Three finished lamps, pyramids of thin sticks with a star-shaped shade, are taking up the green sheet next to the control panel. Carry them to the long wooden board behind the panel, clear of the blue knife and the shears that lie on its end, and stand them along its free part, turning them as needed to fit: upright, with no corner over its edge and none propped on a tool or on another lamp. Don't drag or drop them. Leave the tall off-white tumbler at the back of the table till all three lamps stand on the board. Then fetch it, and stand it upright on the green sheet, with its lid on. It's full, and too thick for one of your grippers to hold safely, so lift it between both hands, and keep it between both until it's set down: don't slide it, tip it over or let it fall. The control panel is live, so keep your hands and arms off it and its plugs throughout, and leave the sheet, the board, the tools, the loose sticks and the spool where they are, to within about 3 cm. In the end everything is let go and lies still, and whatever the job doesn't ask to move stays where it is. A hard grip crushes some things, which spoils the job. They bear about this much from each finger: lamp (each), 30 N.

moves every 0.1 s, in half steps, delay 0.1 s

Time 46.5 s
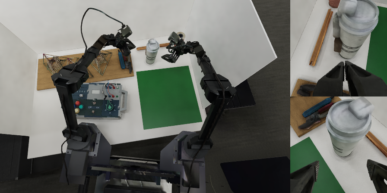C572 R533710385432565534548503588068 L488706401571565529540497408000

R495478509507496502500 L515504508
R496468508507498502500 L511500507
R495468504507498502500 L509500505
R495466504507498502500 L510502502
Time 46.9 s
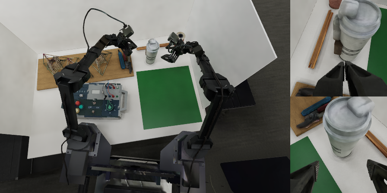C572 R533711386432565534547503588068 L489706402571565529540497408000

R495468504507498502500 L510500502
R498470504 L508498504
R498474504 L506500501
R500476503
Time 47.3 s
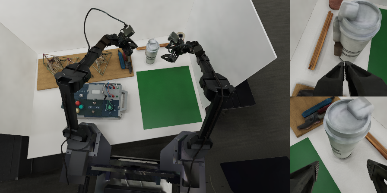C572 R533709386431564534546502589068 L490706402571564529540497408000

R500486503
R500494500
hold
hold
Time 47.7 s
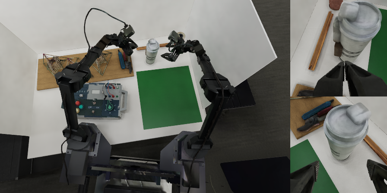C572 R533707386431563535546501589068 L490707403571565529540498408000

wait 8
R486512509 L514514507
R470524517 L526526515
R456540526 L543542521
R444558523 L555542522
R447554518 L551536518
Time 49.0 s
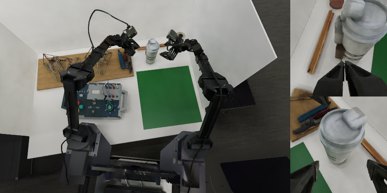C572 R528711391431563537546499589068 L497714406571565529540497408000

R456548513494500499500 L543526514
R465542511 L533516512
R469540510 L529514510
R468540508 L518506506
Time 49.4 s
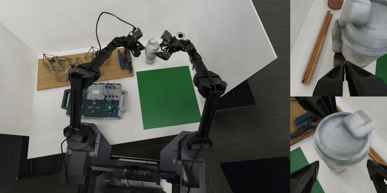C572 R523715393432563537547499588068 L502718407571565529540497408000

R470540507 L511500501
R476532502 L504496502
R483526498 L503494503
R490518498 L501494504
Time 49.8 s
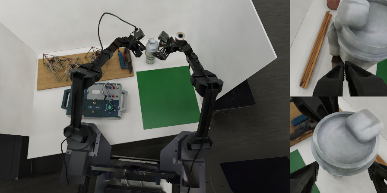C572 R521717394432563537547499588068 L503718407571565529540497408000

R489520496 L501496502
R489522496 L503496500
R489520496 L503494500
R492514496 L501494502
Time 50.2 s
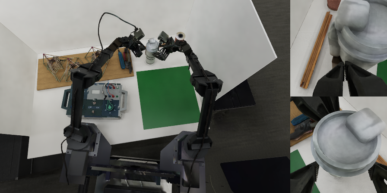C572 R520718394432563536547500588068 L503718408571565529540497408000

R495508497 L501494502
L500496500
hold
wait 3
R497502500500500500476 L503498497500500500490
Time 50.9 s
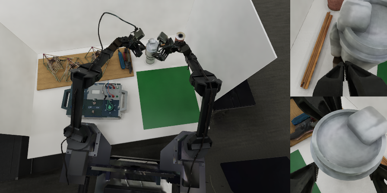C572 R520719394432564536547501588068 L503718408571565529540497408000

R497502500500500500476 L506498498
R492502496500498500477 L512498490
R487502497500498500477 L514498483
R487502497500498500477 L511498485
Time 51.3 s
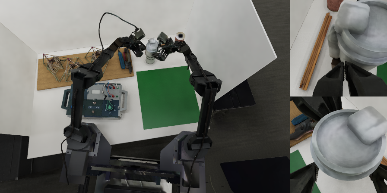C572 R520719394432564536547501588068 L504719407570565529541497409000

R488502495 L507496489
R489488496 L509482490
R489476496 L508470488
R489456493 L508450488
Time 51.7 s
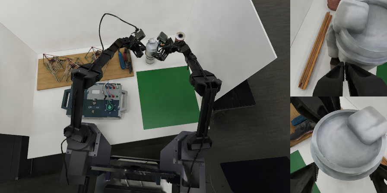C572 R520719394432564536547501588068 L504718407570565530542497409000

R489434493 L510434487
R486422477 L508434472
R489416465507498502490 L510434455
R487436441506498501490 L512454430
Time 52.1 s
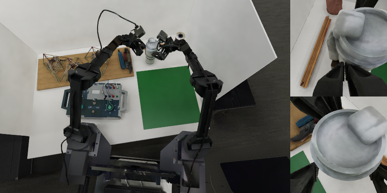C572 R519713391432565534547503588068 L504709404570565530541497409000

R487460425 L509478414
R488470442 L512488433
R487474438 L511494429
R487476428 L511496416
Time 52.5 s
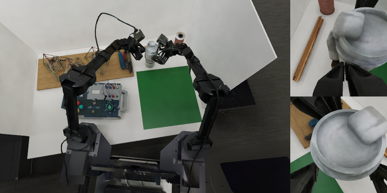C572 R519710380432565534547503588068 L503707394570565530542498409000

R484478440 L511496431
R486480439 L511498426
R486482426 L511500416
R487482441 L509500430
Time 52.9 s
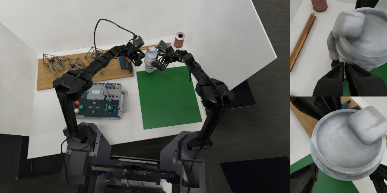C572 R518710369432565535547502588068 L502707383570565531542498409000

R486484436 L510504424
R486488426 L508508416
R486486439 L508508428
R486504452 L508524441
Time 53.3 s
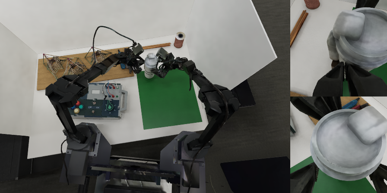C572 R517710359433565535548502588068 L502706373570565532542499409000

R485520460 L508540450
R488520466 L507540455
R486520477 L509538467
R489522486 L508540478
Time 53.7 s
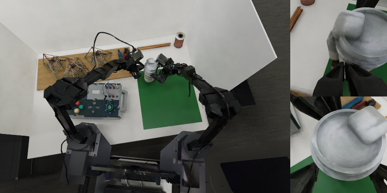C572 R517714355433564536548501588068 L502710369570564532542499409000

R488524489 L506544482
R490522488 L508540478493504501500
R488518489 L508538478494504502500
R489520486 L506540479494504502500
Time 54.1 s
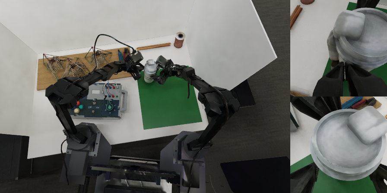C572 R517717356432564537548500588068 L502713369570563533543500409000

R489524486 L508542478494506502500
R490516488 L508538478494506502500
R490516488 L508536478494504502500
R490520488 L508538478494504502500
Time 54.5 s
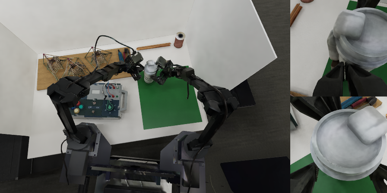C572 R517719356432563537548500588068 L501715369570563533543500410000

R490522485 L508540475494506502500
R490520485 L507538474493506504500
R492520484 L508532472491506502500
R490520482497494500490 L508532472491506502500
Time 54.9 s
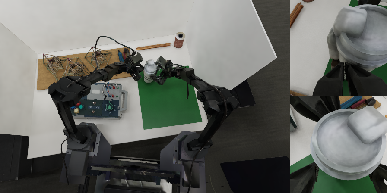C572 R516719356432562538549500587067 L501716370570563534543501410000

R490520482496494498490 L510528474494506502500
R492520481496496498490 L511528473494506502500
R493520482496496498490 L511522475494506502500
R492520481496494498490 L512514480496506501500
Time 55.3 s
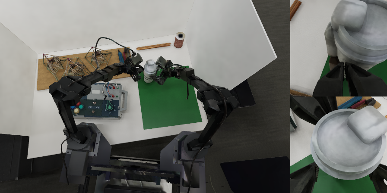C572 R516719356431562538549500587067 L501719369569564532543499410000

R492518484496494498490 L513508481497506500500
R493520482496496498490 L514504486
R493518482496496498490 L514502486
R493520482496494498490 L514502486
R492518484496494498490 L513502487
R493520482496496498490 L513502487
R492518484496494498490 L514502486
R493518482496496498490 L514502486
R493518482496496498490 L514502486
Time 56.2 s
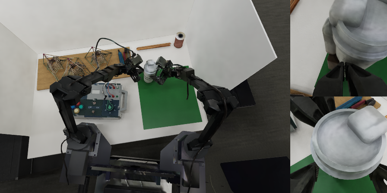C572 R516719356431562538549500587067 L500720368569565531543498410000

R493520482495496497490 L513502487
R493518482496494498490 L514502486
R492518484496494498490 L513502487
R490518482496494498490 L513502487
R501518492496496498490 L506502495
R511518504496496498490 L500502503
R510520502496496498490 L497500505
R508518501 L495496509
R507518499 L490492519
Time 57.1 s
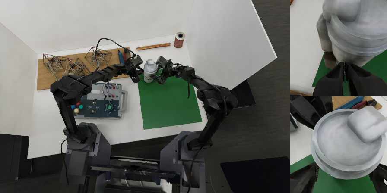C572 R516719357430561537546500589067 L500721366570566528539497408000

R509518498 L486492524
R507520496495500497514 L480484532
R507518496 L474480537
R507520496 L465474542504494499514
